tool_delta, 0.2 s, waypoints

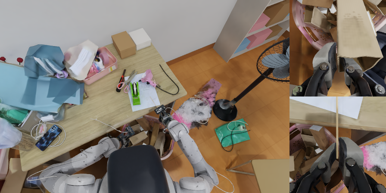R 118 1070 426, -34 60 72, 85 -13 51, 2. L -114 1166 262, 43 82 37, 60 4 -80, 3. Camera 1874, 0 89 47, 100 0 0

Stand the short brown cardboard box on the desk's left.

R524491493504513496498 L524481452487510505498
